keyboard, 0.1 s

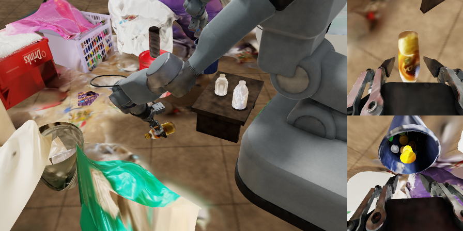R 197 735 1684, 34 75 57, -86 0 51, 58. L -54 920 1080, 43 87 25, 50 0 -87, 74. Camera 928, 0 61 79, 100 0 0

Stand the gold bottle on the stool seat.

L> x42
